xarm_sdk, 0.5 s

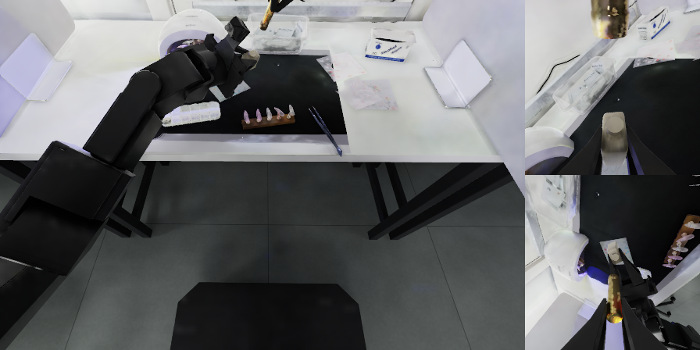R 652 6 206, 29 35 -89, -89 -24 -39, 14. L 688 57 79, 73 -63 -27, -68 -59 -44, 20. Base. Camera 219 24 390, 50 0 -86, 1 -100 1
right.set_servo_cartesian([652.0, 5.7, 205.9, -156.3, 13.8, -68.6])
right.set_gripper_position(119)
left.set_servo_cartesian([688.1, 56.8, 79.1, -121.9, -58.6, -103.0])
left.set_gripper_position(172)
base.move(0.0, 0.0, 0.0)

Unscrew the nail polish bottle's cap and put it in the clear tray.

right.set_servo_cartesian([659.5, 2.9, 207.1, -178.5, 27.3, -128.2])
right.set_gripper_position(0)
left.set_servo_cartesian([693.1, 118.5, 92.8, -124.8, -64.1, -96.2])
left.set_gripper_position(72)
base.move(-0.1, 0.0, 0.0)
